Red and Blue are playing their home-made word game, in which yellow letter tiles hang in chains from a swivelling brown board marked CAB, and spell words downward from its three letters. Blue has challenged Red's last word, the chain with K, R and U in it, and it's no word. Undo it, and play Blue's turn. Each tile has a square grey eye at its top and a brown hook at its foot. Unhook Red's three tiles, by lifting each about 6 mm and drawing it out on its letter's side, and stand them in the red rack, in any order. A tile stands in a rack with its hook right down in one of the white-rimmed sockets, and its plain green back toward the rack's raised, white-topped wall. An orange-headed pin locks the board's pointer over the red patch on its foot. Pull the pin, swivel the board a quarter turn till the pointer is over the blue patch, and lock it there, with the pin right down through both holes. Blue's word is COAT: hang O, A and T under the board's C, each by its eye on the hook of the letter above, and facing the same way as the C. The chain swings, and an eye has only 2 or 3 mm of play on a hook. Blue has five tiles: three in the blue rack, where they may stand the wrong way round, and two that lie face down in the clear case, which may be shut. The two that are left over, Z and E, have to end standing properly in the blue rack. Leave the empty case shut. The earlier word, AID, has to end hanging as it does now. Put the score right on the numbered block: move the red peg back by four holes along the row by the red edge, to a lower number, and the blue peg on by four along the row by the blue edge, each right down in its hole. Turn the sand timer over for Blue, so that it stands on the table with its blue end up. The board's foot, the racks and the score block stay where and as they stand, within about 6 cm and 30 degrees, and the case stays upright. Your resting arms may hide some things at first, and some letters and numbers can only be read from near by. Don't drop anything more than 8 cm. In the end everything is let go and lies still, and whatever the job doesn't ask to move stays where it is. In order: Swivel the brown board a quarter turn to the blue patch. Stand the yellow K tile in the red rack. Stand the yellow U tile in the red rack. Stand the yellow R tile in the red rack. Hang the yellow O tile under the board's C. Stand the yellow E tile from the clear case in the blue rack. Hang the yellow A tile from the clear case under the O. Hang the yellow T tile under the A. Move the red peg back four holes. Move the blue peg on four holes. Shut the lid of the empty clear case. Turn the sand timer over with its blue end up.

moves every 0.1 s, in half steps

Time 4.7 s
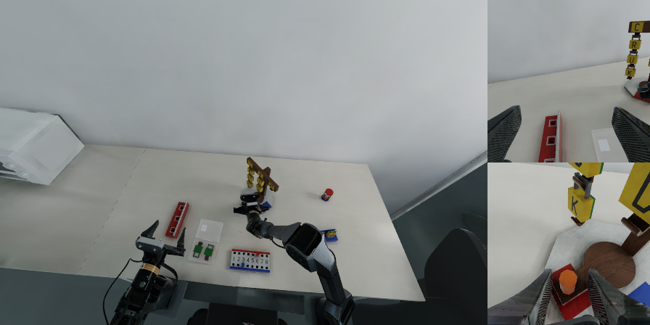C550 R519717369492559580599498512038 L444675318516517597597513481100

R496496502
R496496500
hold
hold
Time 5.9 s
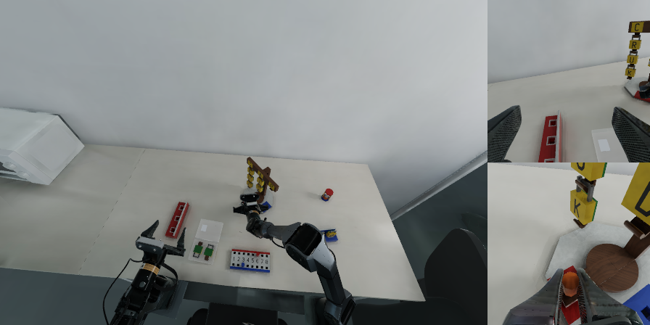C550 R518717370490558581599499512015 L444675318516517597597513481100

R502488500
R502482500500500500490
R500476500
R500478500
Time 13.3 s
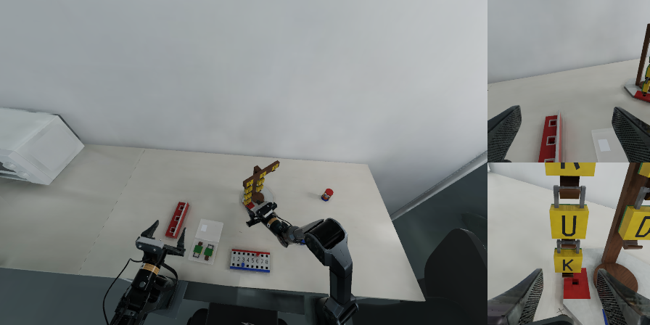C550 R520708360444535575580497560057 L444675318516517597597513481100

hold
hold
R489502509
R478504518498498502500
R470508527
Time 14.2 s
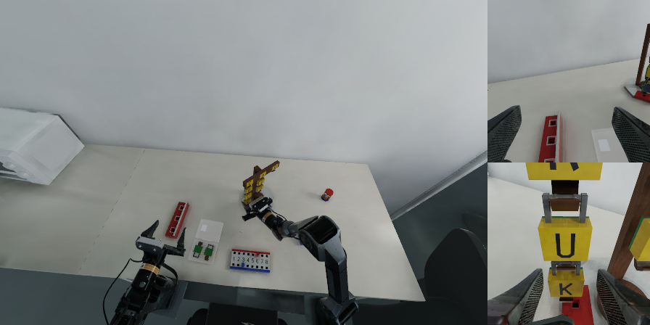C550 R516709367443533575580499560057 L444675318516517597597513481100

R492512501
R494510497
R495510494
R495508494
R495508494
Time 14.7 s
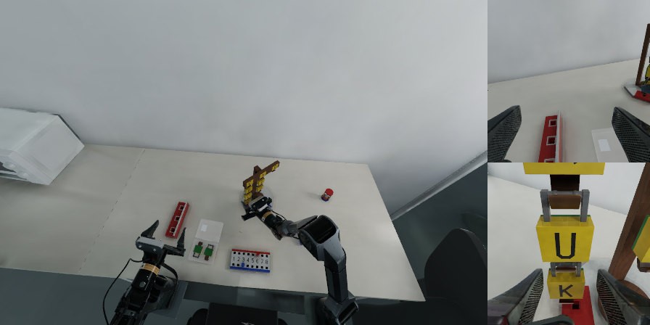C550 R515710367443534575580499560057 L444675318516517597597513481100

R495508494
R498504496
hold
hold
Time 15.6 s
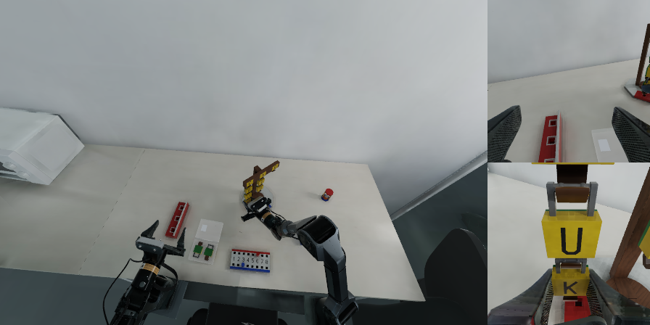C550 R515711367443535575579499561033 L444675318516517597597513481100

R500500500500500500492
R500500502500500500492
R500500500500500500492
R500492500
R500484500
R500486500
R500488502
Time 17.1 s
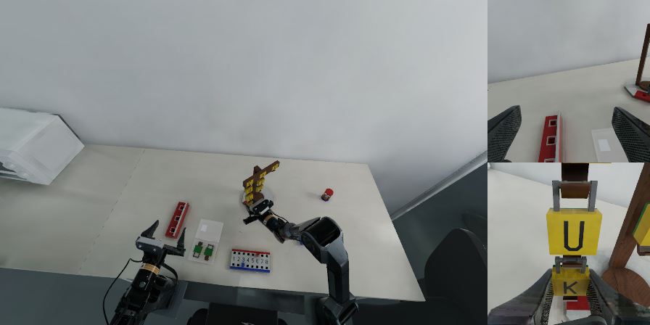C550 R517710363443537573579499562033 L444675318516517597597513481100

R508486499
R506486501
R506486501
R506486501
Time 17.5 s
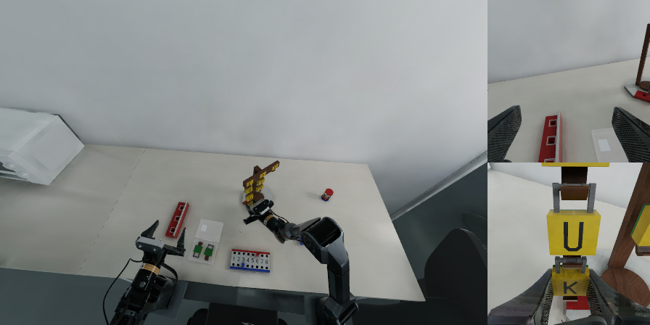C550 R517710363443537574579499561033 L444675318516517597597513481100

R504490502
R502494500
hold
hold
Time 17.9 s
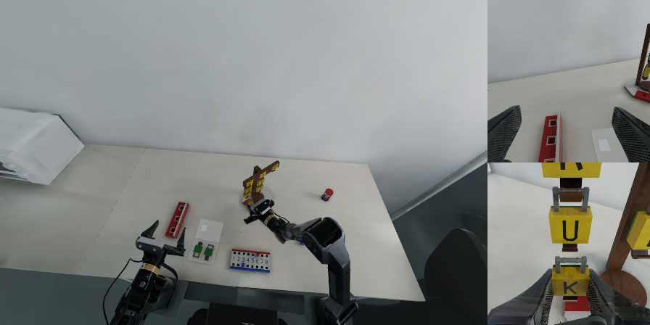C550 R518709363443535574579499561033 L444675318516517597597513481100

hold
hold
hold
hold
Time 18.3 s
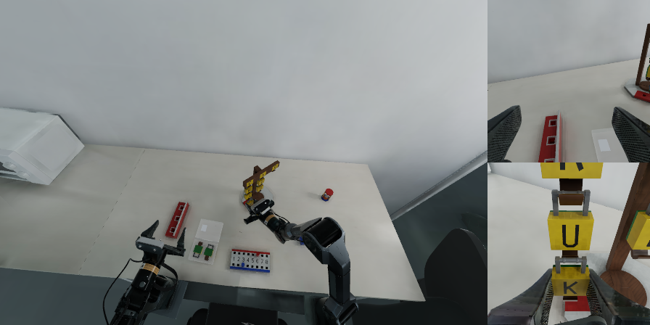C550 R518709363443535574579499561033 L444675318516517597597513481100

hold
hold
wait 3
R513502485 L506500503489500493500
R523502468 L513500505481502488500
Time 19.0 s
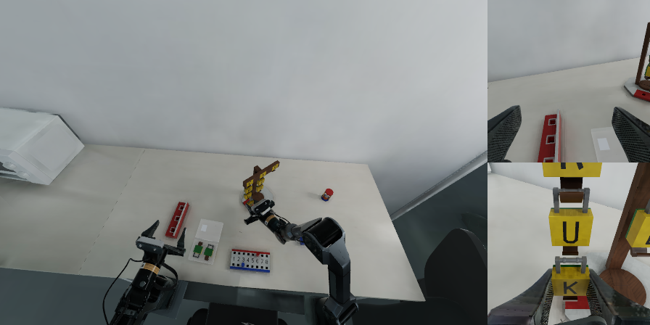C550 R519709362443535574579499561033 L444676319516519597597512481100

R493492448506486483490 L527496514462500475500
R458482440511472469490 L538494523447498467500
R413474448519468462490 L551498533436496460460
R428488462513476471490 L538500525455494472460
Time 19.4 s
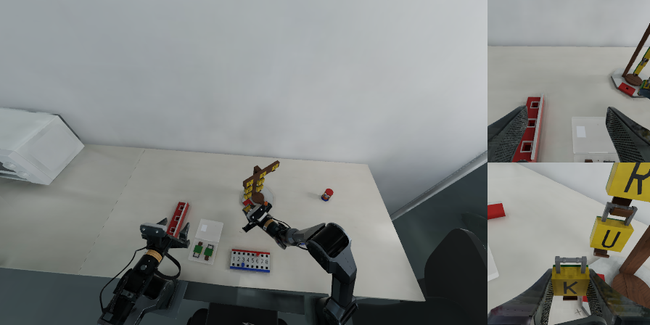C550 R512705353438538569569485571033 L450675322520542588598491482076

R458498484506488483490 L523502514476496484464
R490502501 L512502503492494497483
R457492496509496489490 L530502515473488490494
R443506515517498486490 L551508531454476482500
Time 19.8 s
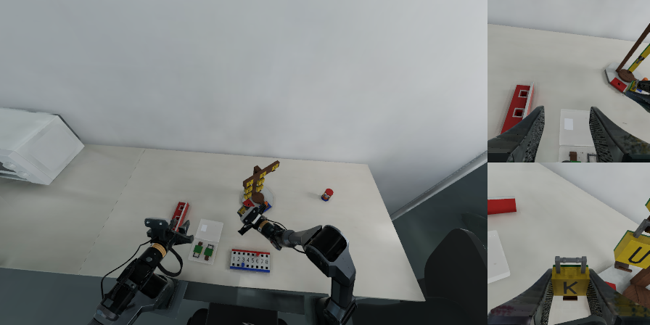C550 R506705351438539568565477573033 L454677323522553582597482486050

R439526536521500484490 L567512548437464476500
R464540542515504489490 L569518556435456474500
R483540536511506491490 L571528552433460474500
R492522521506504495490 L573536547433460470500
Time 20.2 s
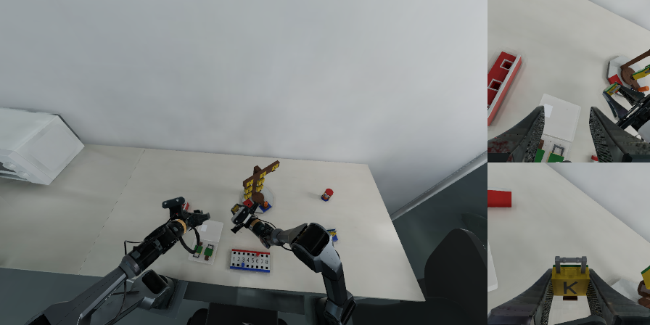C550 R500710356440538571563467570033 L465679332515577562593469517050

R493508513 L575536549433460466500
R495502509 L579534553434464464500
R495504507 L586532556434468462500
R496506504 L592532556436474460500
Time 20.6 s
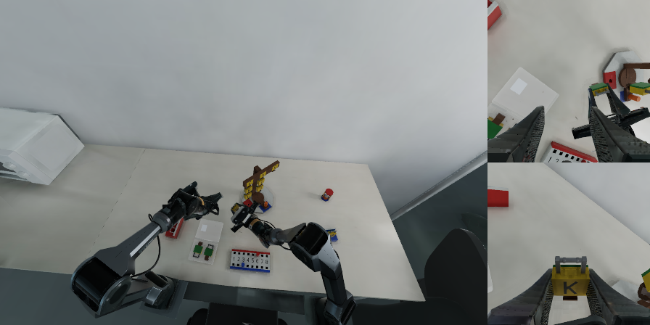C550 R500710357441537572563466570033 L478685342521592534579464549050

R496506504 L596534555438476458500
R496504502 L589538548446482463500
L580540539455486468500
L558536523470494479500
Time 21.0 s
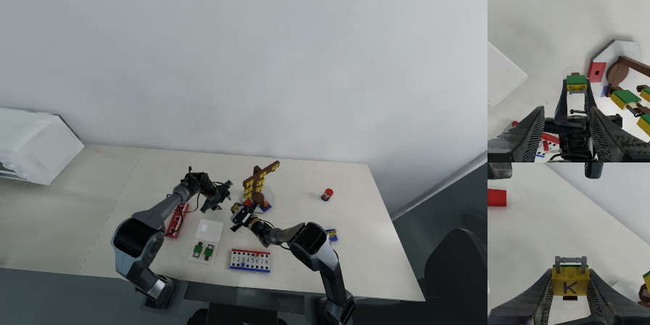C550 R500710358441537572564466569033 L492691351536593510566467568050

L541530510481498488500
L524516502491500495500
L514506499
L508500499
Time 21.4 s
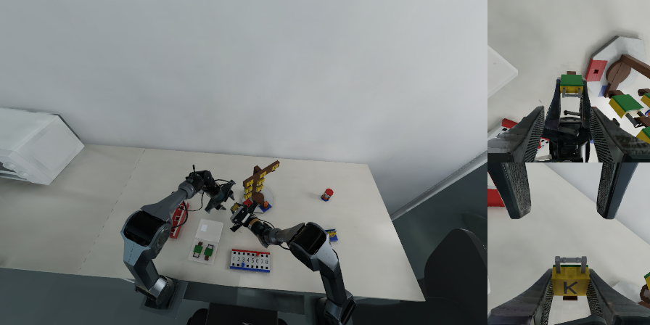C550 R499710357441537572563466569033 L494694352539592506563468570050

L508498497
L508498497
L508498497
L506500497
L504500498
hold
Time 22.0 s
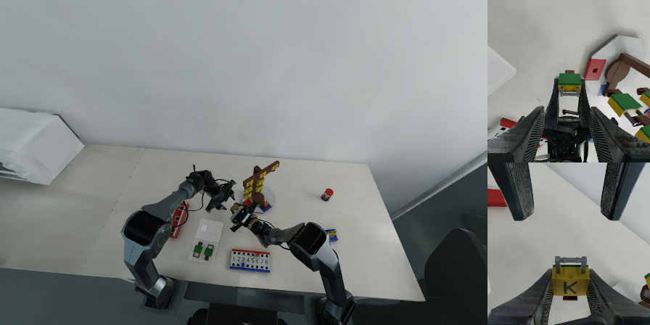C550 R499710357441537572563466569033 L495694352540592506563468570050

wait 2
L505514506498502496500
L507526511495502494500
L511534513495502492500
L511536513495502494500
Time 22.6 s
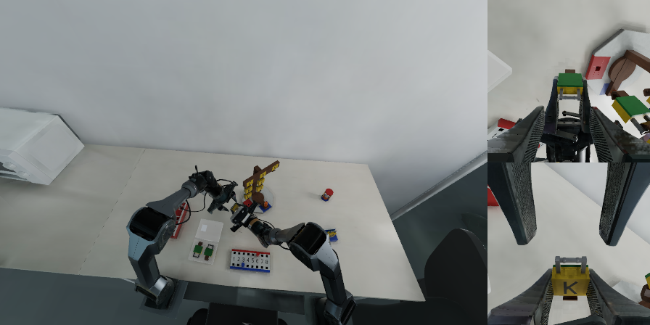C550 R499710357441537572563466569033 L497699352542591501564469570050

L511534513
L511532513
L511528511
L511524509
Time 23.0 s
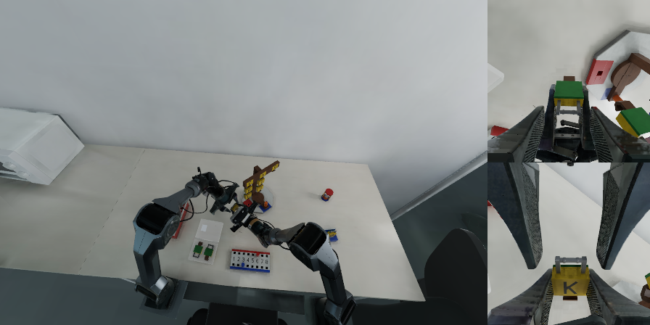C550 R499710357441537572563466569033 L499703354543590501564469571050

L507518505
L502512502
L498506502
L496506500
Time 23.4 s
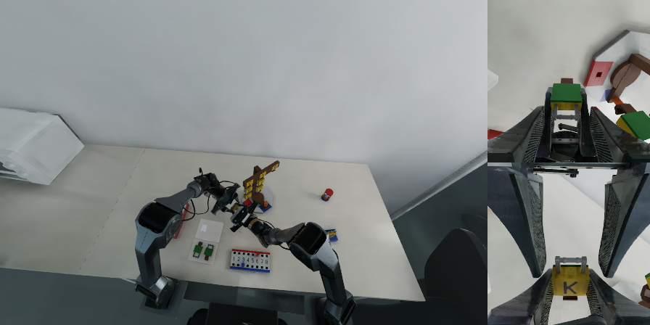C550 R499710357441537572563466569033 L500705354544590501563468571050

L496506500
L496506500
L498504500
hold
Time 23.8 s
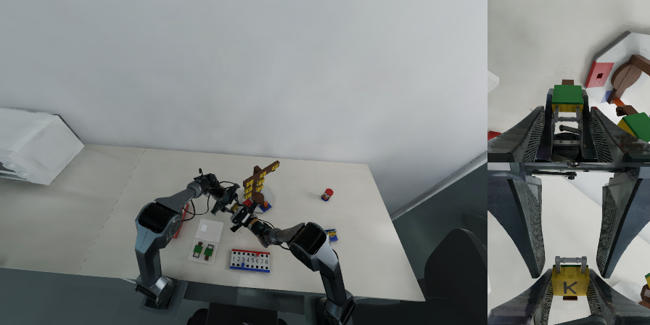C550 R499710357441537572563466569033 L500705354543590502563468571050

hold
hold
hold
L500500500500500500467
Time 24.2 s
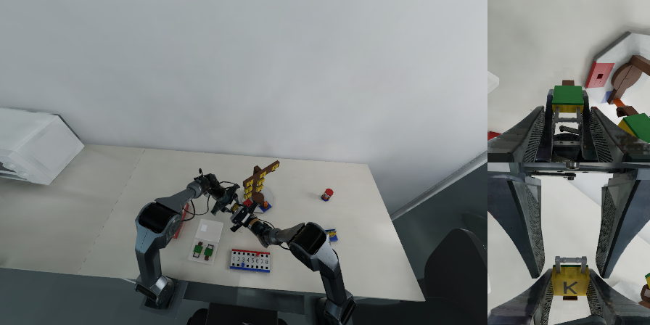C550 R499710357441537572563466569033 L500705354543590502563468571044

L500498500500500500467
L500498500500500500480
L500500500500500500492
L500500500500500500492
L500500500500500500492
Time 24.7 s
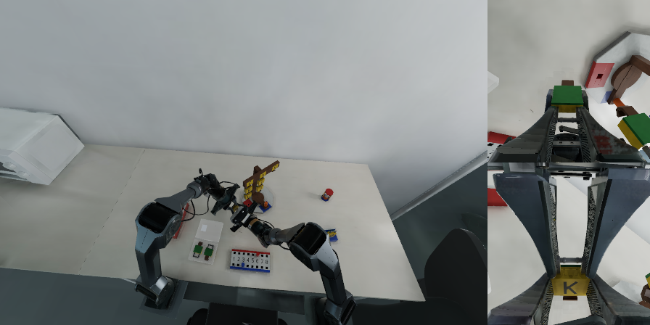C550 R499710357441537572563466569033 L500705354543590502563468570026

R502500502500500500525
R502500500500500500525
R500500500500500500517
hold
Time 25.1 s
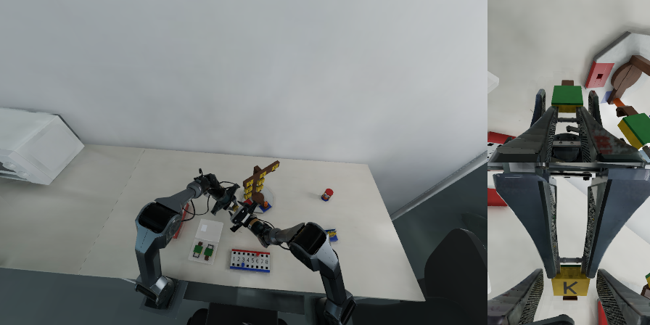C550 R499710357441537572563466569057 L500705354543590502563468570026

hold
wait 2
R513494487
R524488474
R544476458500502504500
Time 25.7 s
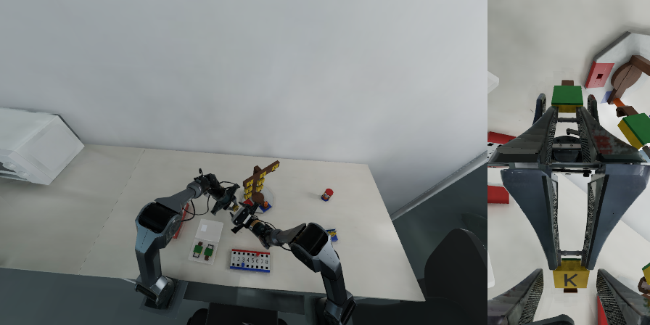C550 R502710355442538572563466570057 L500705354543590502563468570026

R558464452501504508500
R577442483499510530500 L487498495504510504490
R588428518495516553500 L475494488509520507490
R584426536494518561500 L450490477515540515490
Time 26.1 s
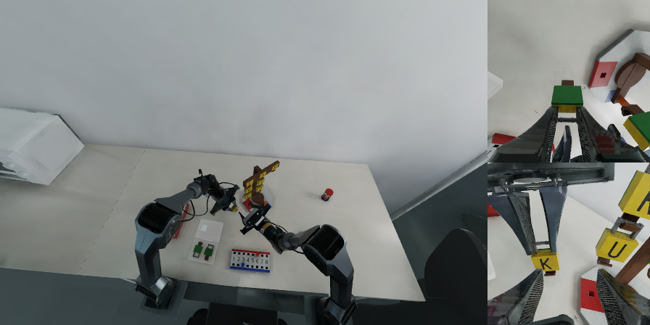C550 R514702354442530575573478565057 L499706353542591501568468566026

R571434534493514559500 L431482468524556520490
R540454524494506541500 L416480462526570524490
R516472523496502526500 L410480458526576526490
R503484512499498514500 L408480458524578526490
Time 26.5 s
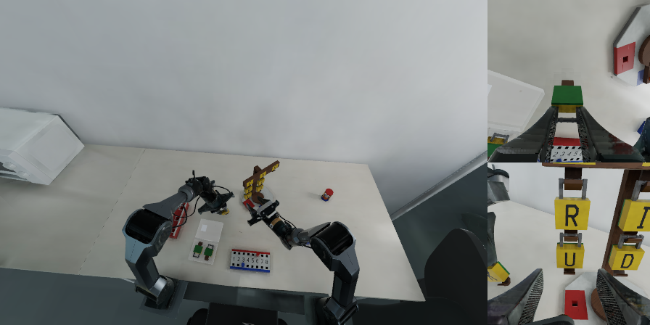C550 R521696359441520578579497561057 L487703346532595500590470532026

R499488506501498508500 L408482458523578528490
R498494502 L408484460521578526490
L408484462521580526490
L408486464519580526490
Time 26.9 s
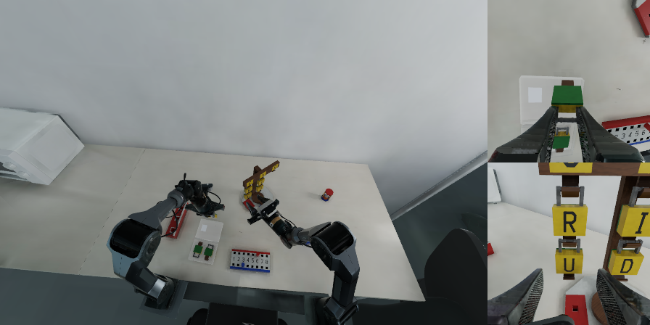C550 R521695359440519578579498561057 L473701340520598500597480488026

L411486468517580527490
L413488470517580527490
L413488474515580527490
L413488476513580529490
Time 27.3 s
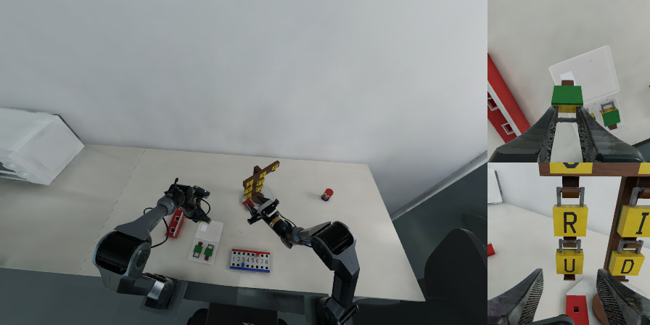C550 R521695359440518578579499562057 L460700335508600503584495446026

L414486480513580529490
L414486480511580531490
L416488482509580531490
L416490486505578532490
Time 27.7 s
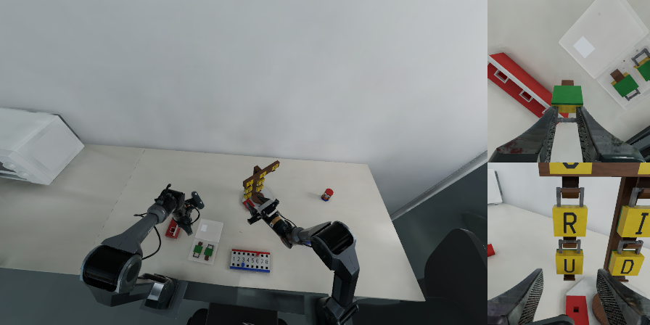C550 R521695359440518578579499562057 L447699331495600507552508415026

L418492487505578534490
L421496491503576534490
L423500493503574534490
L435508494501564530490
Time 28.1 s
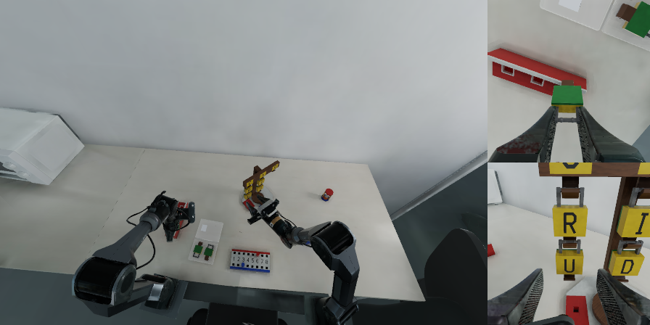C550 R521695359440518578579499562057 L435699329483598511510513401026

L445516497500556526490
L462522500502538518490
L474526500503524512490
L486516503503512506490
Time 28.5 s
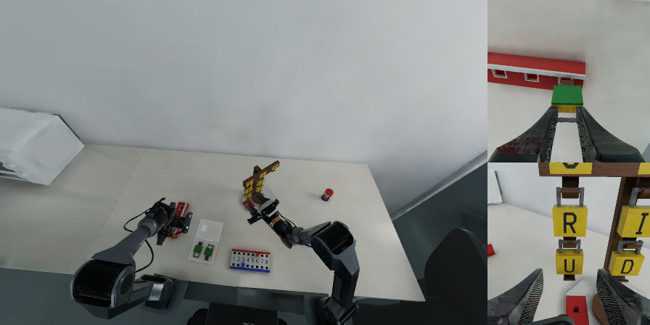C550 R521695359440518578579499562057 L430703328478596515489513402025

L490506505502506504490
L492500505
L492500501
L492500501
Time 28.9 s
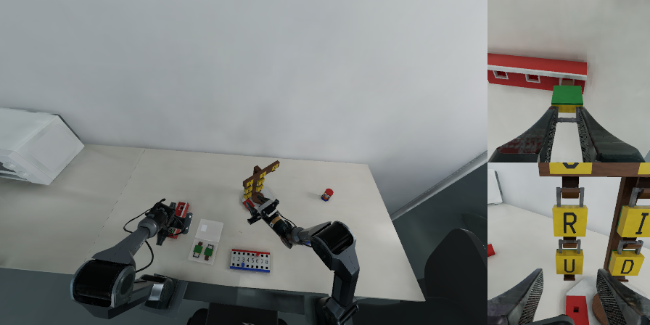C550 R521695359440518578579499562057 L430703328478596516487514402025

L492500501
L494500501
L496502500
hold
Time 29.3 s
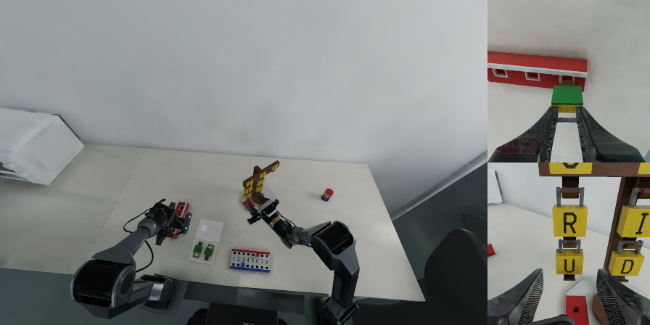C550 R521695359440518578579499562057 L429703328477596517487514402025

hold
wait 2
L498508504
L499516510504500502490
L499520510
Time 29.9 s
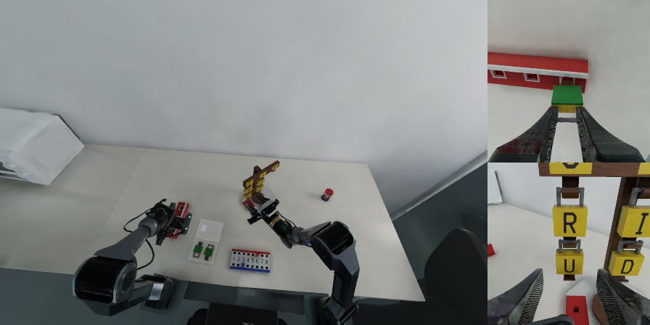C550 R521695359440518578579499562057 L428705329477596517486514402025

L499520510506500499490
L499514506
L500510502
L500506498
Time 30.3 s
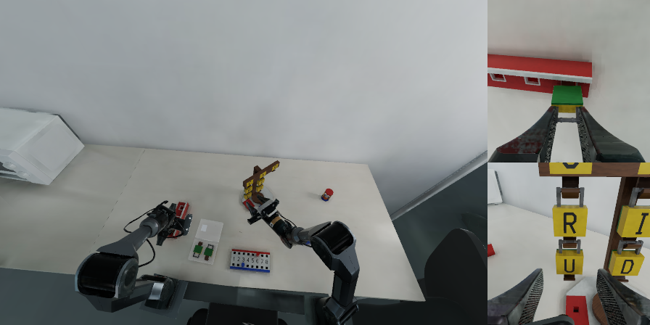C550 R521695359440518578579499562057 L428708330477595519485516402025

L499504494
L500504496498498500490
L502502498494500501490
L503504506486500503490
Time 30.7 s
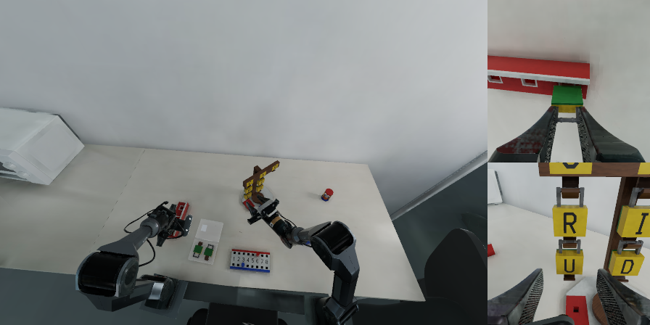C550 R521695359440518578579499562057 L428709329477596518485514402025

L503506512478500504490
L503502510482498504490
L504502504490498501490
L506498501
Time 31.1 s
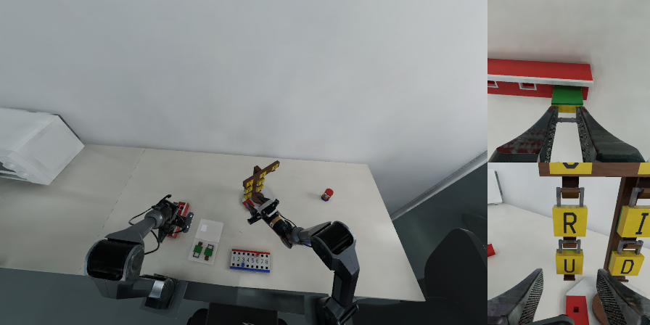C550 R521695359440518578579499562057 L428709331475596510484506402025

L506498499
L506496499
L506496499
L504498500
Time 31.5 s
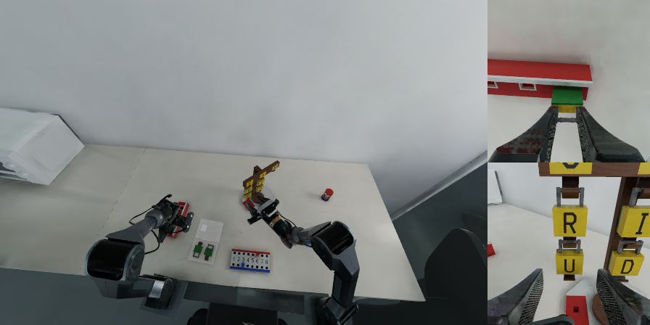C550 R521695359440518578579499562057 L428709331475596510484506401025

hold
hold
hold
R491502511
R480504520
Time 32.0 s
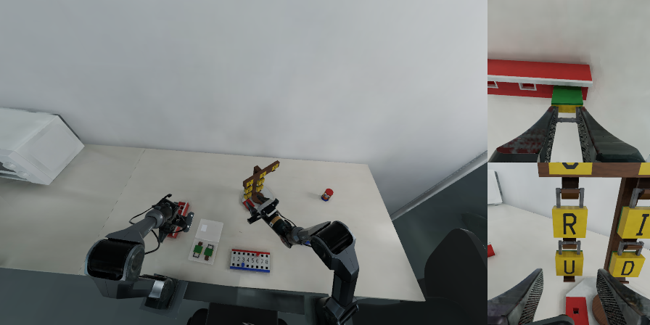C550 R520694360439517578579499562057 L428709331475596509485506401025

R473506529
R471512531
R474514526
R478514522
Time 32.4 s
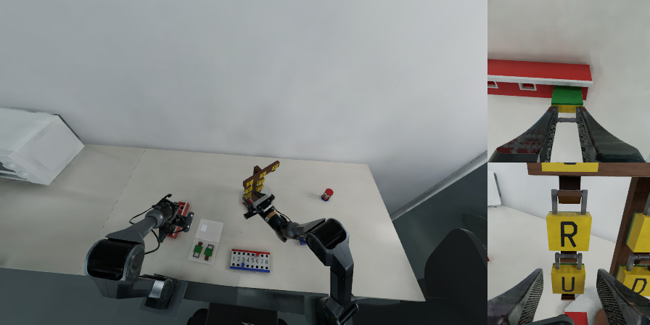C550 R516695366439516578579498562057 L428709331475596509485506401025

R485512511
R492510505
R496508498
R498506498
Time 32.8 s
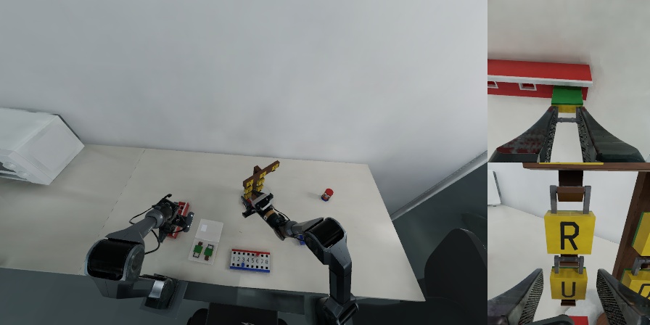C550 R515696367439517577578498562057 L428709331475596509485506401025

R498506498
R498506498
R498504498
hold
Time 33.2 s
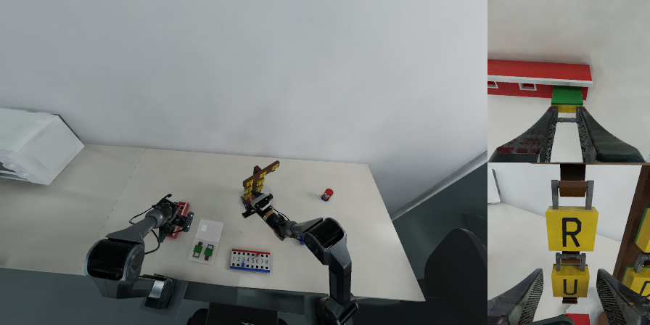C550 R515696367439518577579498562057 L428709331475596509485506401025

hold
hold
hold
R500500500502500500467
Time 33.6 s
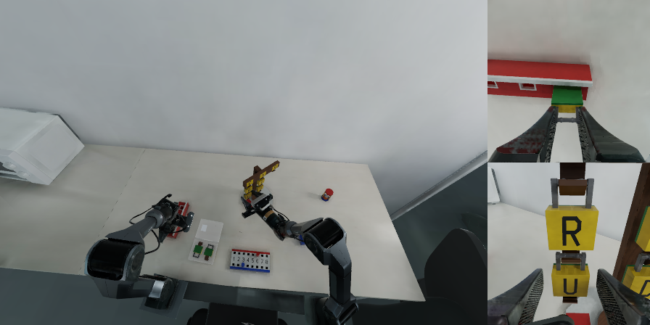C550 R515697367440519577579499562051 L428709331475596509485506401026

R500498500502500500467
R500498500502500500480
R500500500502500500492
R500498500502500500492
R500500500502500500492
R502492502
R504484502
R504486502
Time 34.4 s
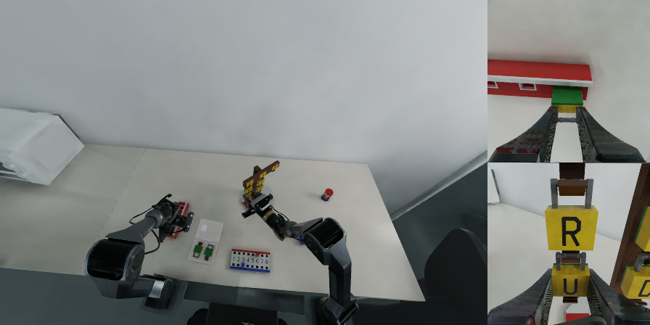C550 R515696367440518578579499562033 L428709331475596509485506401026

R502488502
R504492496
R507492491
R511492487
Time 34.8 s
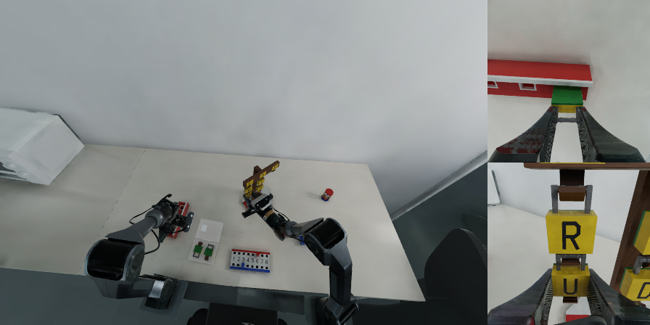C550 R515696367440518578579499562033 L428709331475596509485506401026

R514494483
R516492480
R518490480
R515490485
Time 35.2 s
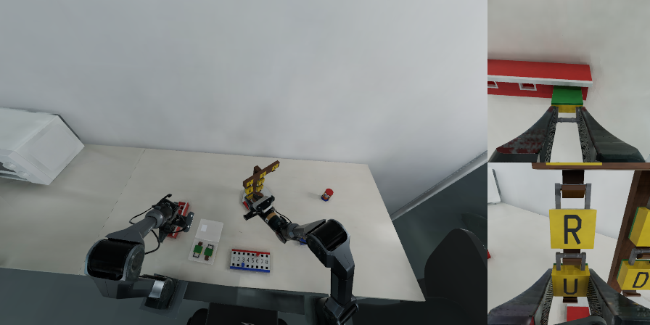C550 R516696364440519578579499562033 L428709331475596509485506401026

R511490491
R510492497
R508492497
R508492499
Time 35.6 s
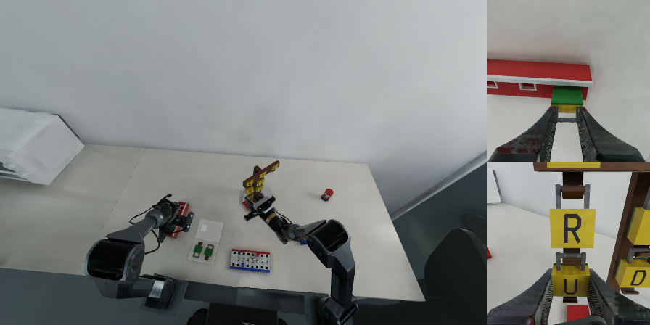C550 R517695363440519578579499561033 L428709331475596509485506401026

R508492497
R506494499
R502496498
hold
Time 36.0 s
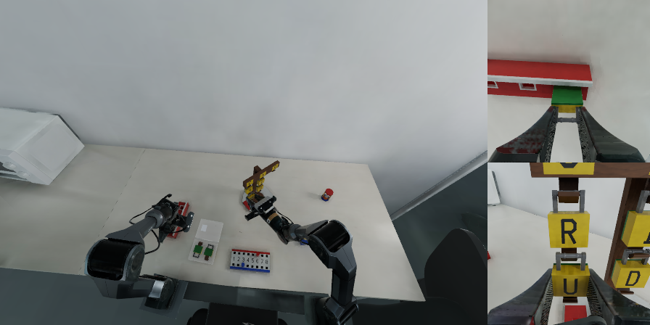C550 R518695363440518578579499561033 L428709331475596509485506401026

hold
hold
hold
hold
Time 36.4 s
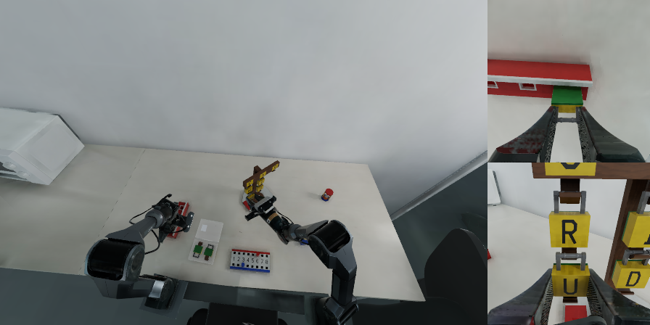C550 R518694363440518578579498561033 L428709331475596509485506401026

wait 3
R496500504
R495500507
R498500504
R502500502
hold
hold
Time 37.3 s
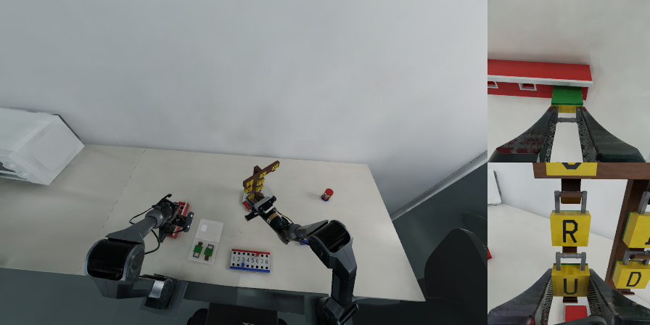C550 R518694363440518578579498562033 L428709331475596509485506401026

hold
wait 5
R511502487 L498506502496500498490
R521502472 L496512502494502499490
R510520453501496488490 L496516504490502499490
